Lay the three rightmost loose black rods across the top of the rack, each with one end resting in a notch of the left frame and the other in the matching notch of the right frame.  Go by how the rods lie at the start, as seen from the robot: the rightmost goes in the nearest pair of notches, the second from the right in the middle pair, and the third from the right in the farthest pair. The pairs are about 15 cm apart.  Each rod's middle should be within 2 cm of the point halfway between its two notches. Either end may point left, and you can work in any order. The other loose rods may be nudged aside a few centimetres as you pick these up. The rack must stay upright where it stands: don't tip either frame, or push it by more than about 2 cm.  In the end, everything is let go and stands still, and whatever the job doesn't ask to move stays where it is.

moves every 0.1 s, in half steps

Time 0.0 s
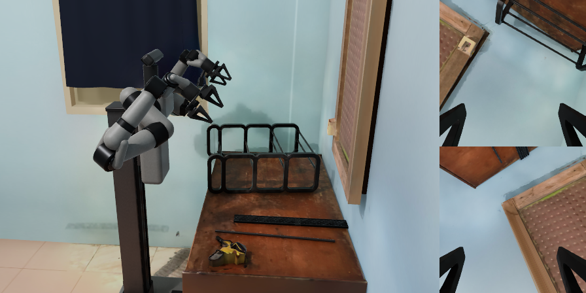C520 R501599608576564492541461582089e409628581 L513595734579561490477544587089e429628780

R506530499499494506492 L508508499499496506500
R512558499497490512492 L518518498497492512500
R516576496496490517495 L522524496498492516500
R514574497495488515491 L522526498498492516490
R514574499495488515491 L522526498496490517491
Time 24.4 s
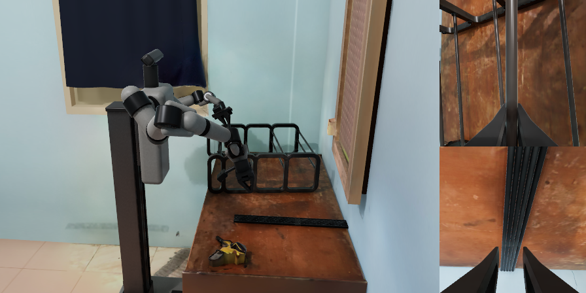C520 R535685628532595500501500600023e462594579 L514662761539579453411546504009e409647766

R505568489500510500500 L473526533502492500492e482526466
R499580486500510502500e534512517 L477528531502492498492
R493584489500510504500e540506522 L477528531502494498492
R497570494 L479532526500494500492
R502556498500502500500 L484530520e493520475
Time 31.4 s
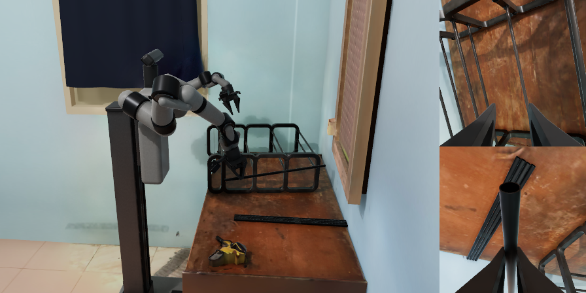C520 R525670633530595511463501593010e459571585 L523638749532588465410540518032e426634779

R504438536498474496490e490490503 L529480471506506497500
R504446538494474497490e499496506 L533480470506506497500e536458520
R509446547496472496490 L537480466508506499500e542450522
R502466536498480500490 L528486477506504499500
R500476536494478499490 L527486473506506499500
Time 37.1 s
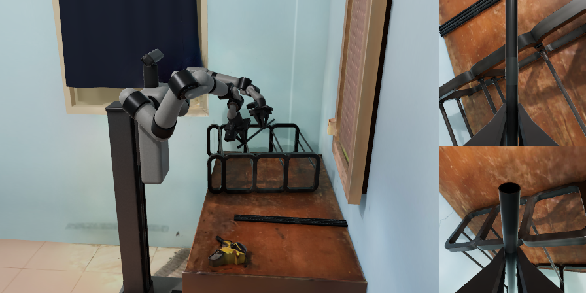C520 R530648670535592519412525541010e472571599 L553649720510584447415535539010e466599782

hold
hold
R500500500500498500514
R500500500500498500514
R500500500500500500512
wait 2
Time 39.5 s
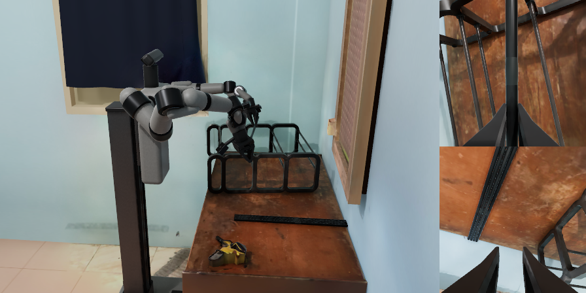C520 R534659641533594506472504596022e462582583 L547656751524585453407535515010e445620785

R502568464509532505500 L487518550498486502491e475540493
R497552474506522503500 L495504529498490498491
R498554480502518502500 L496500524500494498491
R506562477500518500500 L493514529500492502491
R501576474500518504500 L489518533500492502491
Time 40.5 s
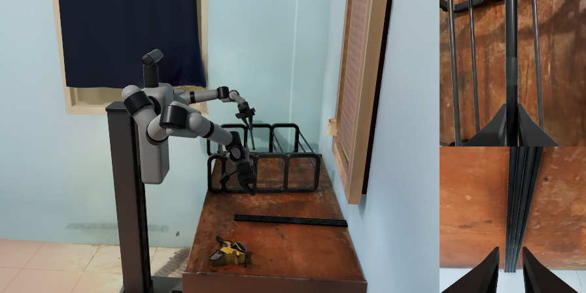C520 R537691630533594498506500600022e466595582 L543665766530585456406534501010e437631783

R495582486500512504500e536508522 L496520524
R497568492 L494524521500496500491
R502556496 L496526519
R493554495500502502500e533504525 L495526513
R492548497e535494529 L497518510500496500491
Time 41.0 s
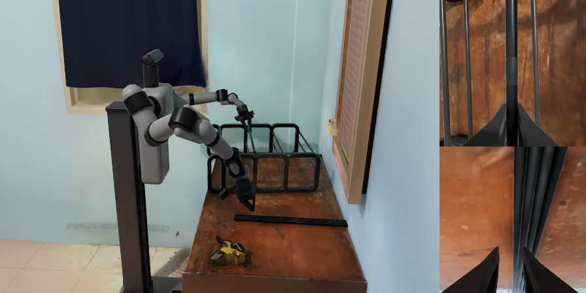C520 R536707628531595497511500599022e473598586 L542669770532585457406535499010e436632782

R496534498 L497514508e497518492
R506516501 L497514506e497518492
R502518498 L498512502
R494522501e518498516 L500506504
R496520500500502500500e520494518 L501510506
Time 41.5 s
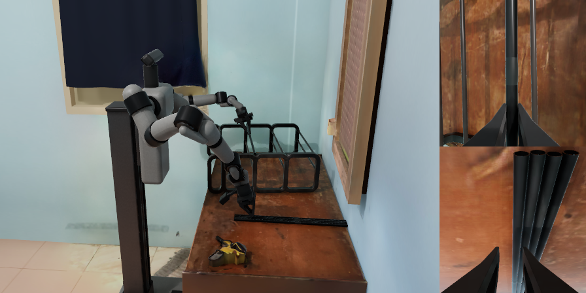C520 R537711628532595497511499599022e477598590 L541673771532585458406535498010e435635781

R494518497 L499516506
R502508500 L501510506
R498512498 L500508504498498500491
R500512498 L500510504
R496512498 L500508504
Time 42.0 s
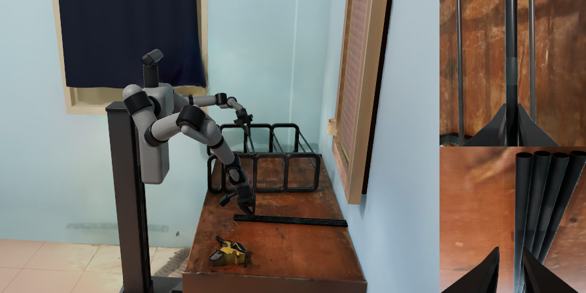C520 R537713628532595496511500599022e479599591 L541675772532584457406534497010e435635781

R496508498 L500506502e500510496
R498504498 L500504502e500510496
R496504498
R496504498
R498504498
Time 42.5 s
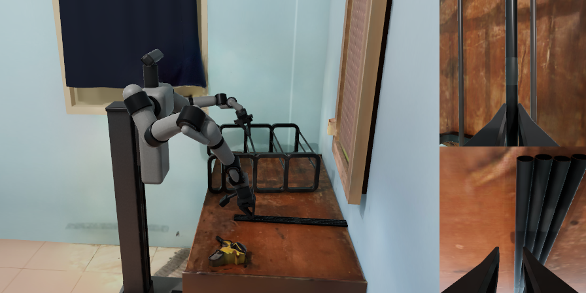C520 R537713628532595496512500599022e479599591 L542675773533584457406535496010e435636781

hold
hold
hold
hold
R500506500 L498502498500500500521
R498512502 L498502498500500500521
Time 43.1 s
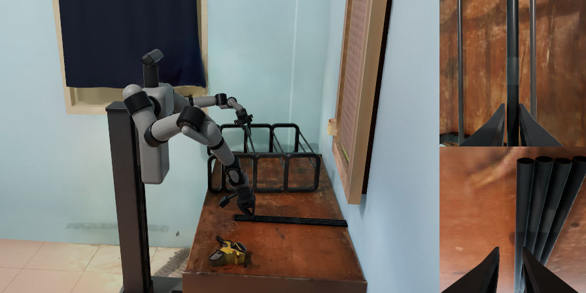C520 R537714628532595496512500599022e479600591 L542675773533584457406535496021e435636781

R496516504 L500500500500500500517
R498514502
R502508502 L495474507
R502506502 L491450513
R502506502 L493438511
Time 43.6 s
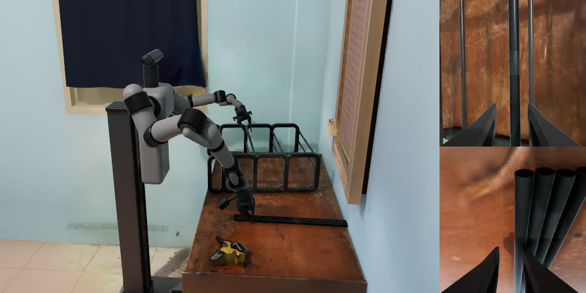C520 R536717628532595496512500599022e480601592 L540670775532585458406534497030e435636781

R500506500 L494450503
R500506498 L496458498
R498504498 L498474498
R498504498 L500478496
L499476492
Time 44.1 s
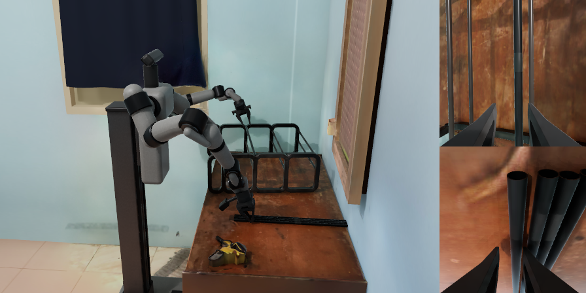C520 R536718628532595496512500599022e481602593 L539663775532585458406534497030e434636780

R500502500 L501472492e497486506
R500502500 L501476492e497486506
L499486494
R500502500 L499490494
R500502500 L499486492
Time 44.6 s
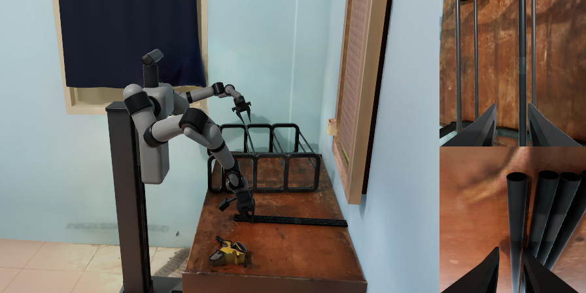C520 R536718628532595496512500599022e481602593 L539658774533584458406535496030e434634781

L499484494
R500502500 L500490496
R500504500 L502494496
L502494496
L502496496
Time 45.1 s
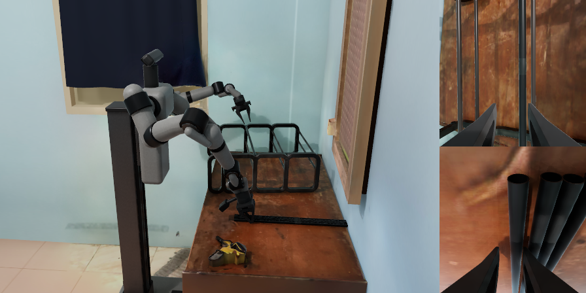C520 R537719628532595496511500599022e481602594 L539657774533585458406535496030e434634781

L500496496
L502496496
L502496498
hold
hold
hold
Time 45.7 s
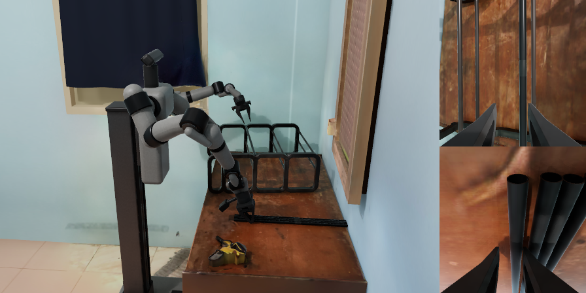C520 R537719628532595496511500599022e481601594 L539657774533584457406535496030e434634781

R500500500500500500478 L503486486504502500500
R500500500500500500478 L503474472506506499500
R500480500500500500490 L504468463508508499500
R500460500500500500490 L504470465508508501500
R494436501500494500490 L505474469506508499500
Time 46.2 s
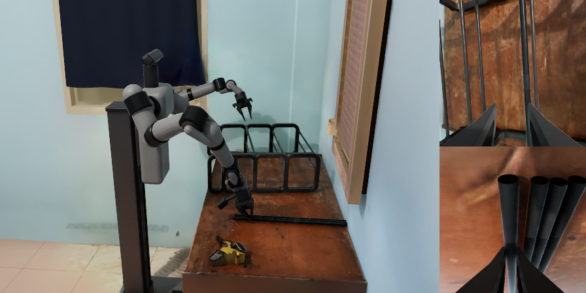C520 R535715629531595498511499599010e480598593 L539651767531586460406535503030e436632782

R498420496498488498490 L505476473506506499500
R496418498498486498490 L504480478504504500500
R492420501500482496490e461452474 L504478476506506499500
R486422501500478496490e455456470 L504478478506506499500e507476507
R484424500500478498490 L504478476504506500500e509476507
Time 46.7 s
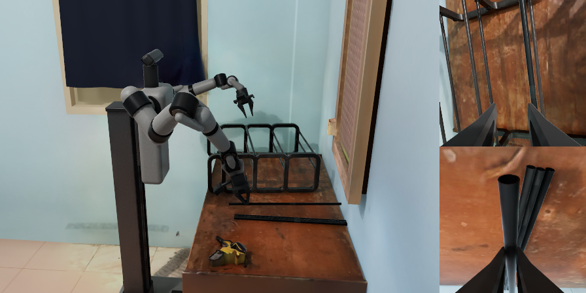C520 R530698630530595502496499600010e473586588 L540645760529588463407535509030e438628783

R488420501498476498490 L504484476504504500500
R488418505500476496490 L504488478504504500500
R487422507500476496490e449470475 L505484475506506499500
R489424513498474496490e453480477 L505478473506506497500
R496420521499472494490 L505476471506506497500
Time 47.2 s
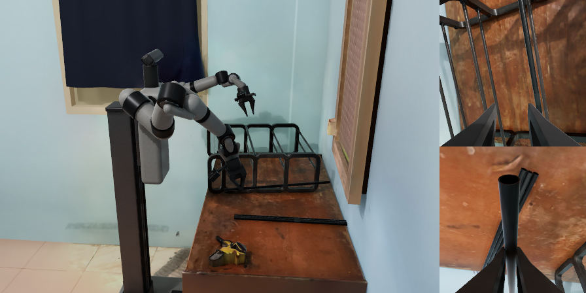C520 R525681632529595508476499597010e463577584 L541641754528589465407534514030e441624784

R500422518497474494490 L505480475504504500500
R504426524495474494490 L505480475506506497500
R505426534495472494490e486484501 L505480471506506497500
R507434531495474494490e488494499 L505482473506506497500
R510444535495474494490 L507482471506506497500
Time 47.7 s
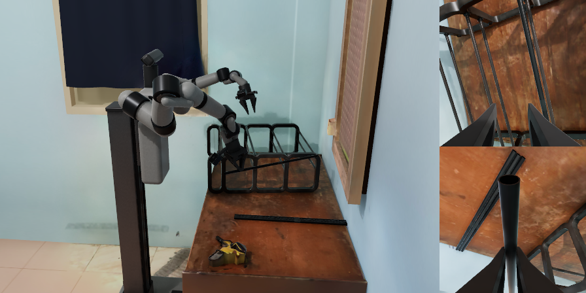C520 R525665639529595513454502589010e460571585 L542637747527591468408534520030e444620785

R510444543493470495490 L506480465508508497500
R509458531493476495490e507490513 L505484473506506497500
R509466529491476495490e511500511 L507484471506506497505
R507470544491470495490 L508482465506506497505
R510470553489464491490 L507478455508510495500
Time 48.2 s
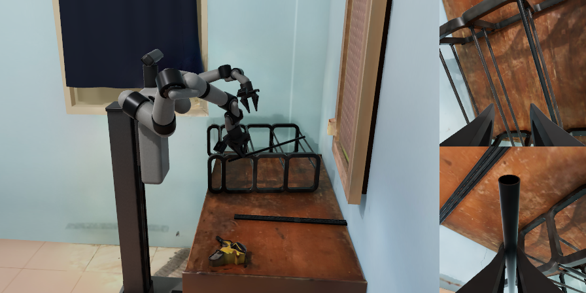C520 R527655651530594516434508575010e463568591 L543633739526592472410534528034e449614785

R507474552489464491490 L508480457508510495500
R507478552489466491490e525502524 L508484459508510497500
R509480547489468489490e522512516 L508484461508508497500
R503494530493478495490 L507488473506504495500
R500498520494484497490 L504492481504504498500
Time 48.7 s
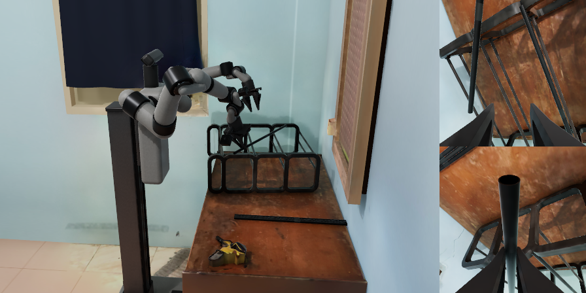C520 R529650662532593517419517556010e469567596 L544629730527593475413534535034e454607785

R504490524495484494490 L503494486
R505486526495484492490e511514505 L505494487502502498500
R506490519495486492490e510518499 L505496489
R503496514498490496490 L503498492502502498500
R503498508498492498490 L501496494
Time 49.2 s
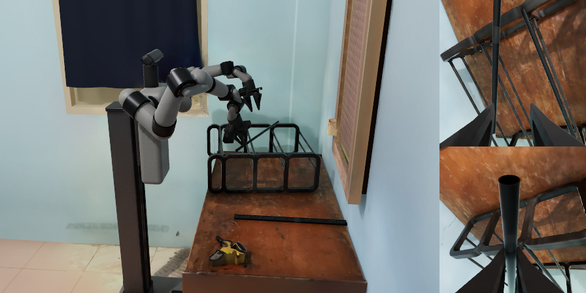C520 R529649667533592519414521547010e471569598 L545628728527593476414534537034e455604785

R503492510498490496490 L503496494
R503490514497490494490 L503496492500502498500
R503492512497492494490e508516497 L503496492
R503492510498494496490e508520495 L502498496
R502498504
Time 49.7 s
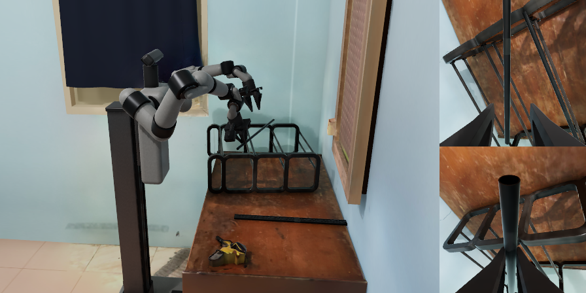C520 R530648670533592520412522542010e472570598 L545628727527593476414534538034e456603785

R502498500
R502494500498496496490
R502494500
R502494500
R500496500
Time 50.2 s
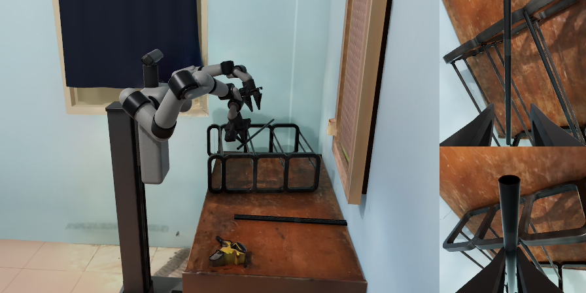C520 R530648670534592520412523541010e473571598 L545628726527593476414535538034e456603785

hold
hold
hold
hold
L510522495490506505500
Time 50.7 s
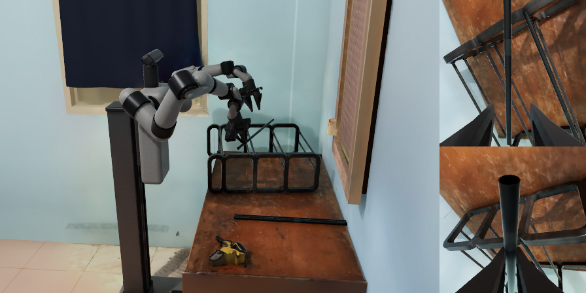C520 R530648670534592520412524541010e473571598 L545628726527593475415535539034e456603785

L519544492479510510500
L524556496473510515500
L523556494473510515500
L519550490479508510500
L515544490485506508500
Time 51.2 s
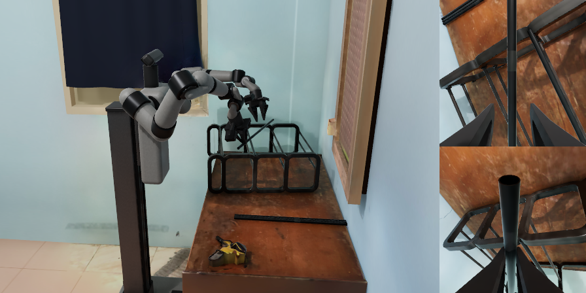C520 R530648670534592520412524541010e473571598 L551641723515587454415535539034e460601784

L509536489489506507500
L509530493492504505500
L507524493494502505500
L504520496
L502518496
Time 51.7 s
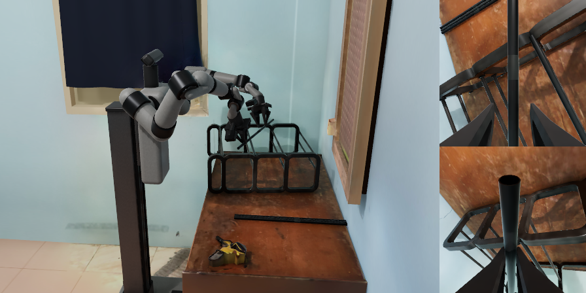C520 R530648670534592520412524541010e473571598 L553646721511585449415535539034e464598782

L501516494
L501516494498502502500
L500512496
L500512498
L502512496
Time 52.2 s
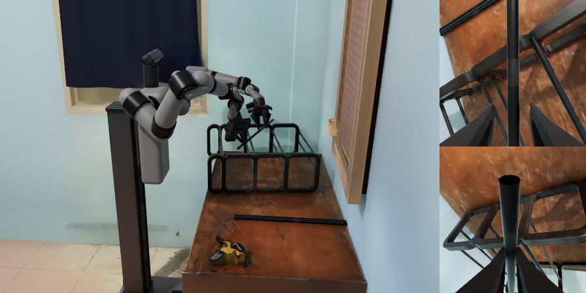C520 R530648670534592520412524541010e473571598 L553649720510585448415535539034e465598782

L500510498500500500466
L500506500500500500466
L500502502500500500482
L500502502500500500491
L500502502500500500491
L500502502500500500491
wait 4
R500498500500500500514
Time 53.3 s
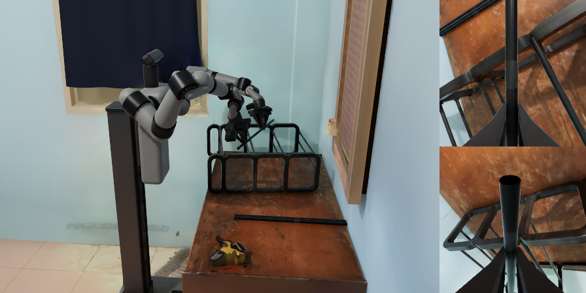C520 R530648670534592520412524541010e473571598 L553650719510585448415535539010e466598782

R500498500500500500514
R500498500500500500512
hold
hold
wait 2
R490478483500508502500
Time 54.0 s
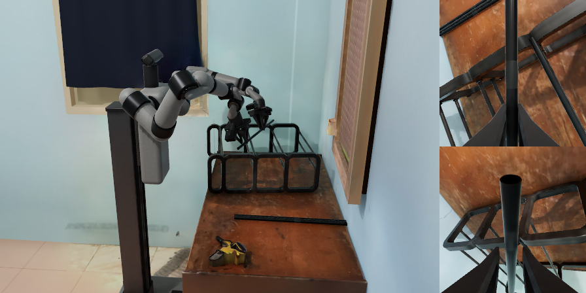C520 R529647669533592519412523541022e472571598 L553650719510585448415534539010e465598782

R482454466503516506500
R489452469504514502500
R497466470504516502500 L513506527498492498491
R492482463505520508500 L526512554498486496491
R494484458505522508500e479516472 L529516565498484496491
